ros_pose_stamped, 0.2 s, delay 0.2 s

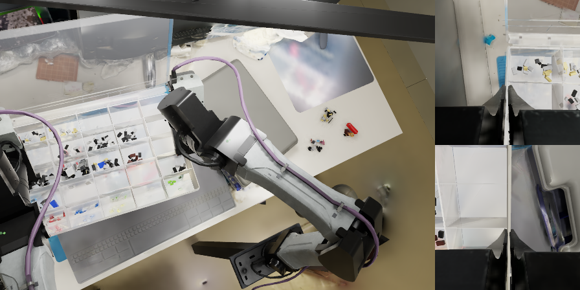R 342 -93 141, 47 -7 -88, -9 -99 3, 2. L 420 230 137, 78 -7 -63, -7 -100 2, 3. Camera 209 135 936, 10 -35 -93, -39 -88 28
right_pose: {position: {x: 0.3424, y: -0.0932, z: 0.1405}, orientation: {x: 0.968, y: -0.042, z: 0.247, w: 0.028}}
right_gripper: {position: 0.0023}
left_pose: {position: {x: 0.4204, y: 0.2297, z: 0.1374}, orientation: {x: 0.902, y: -0.030, z: 0.431, w: 0.023}}
left_gripper: {position: 0.0026}

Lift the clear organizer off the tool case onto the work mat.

right_pose: {position: {x: 0.3620, y: -0.0829, z: 0.0948}, orientation: {x: 0.954, y: -0.031, z: 0.298, w: 0.012}}
right_gripper: {position: 0.0000}
left_pose: {position: {x: 0.4254, y: 0.2388, z: 0.1031}, orientation: {x: 0.877, y: -0.026, z: 0.480, w: 0.017}}
left_gripper: {position: 0.0000}
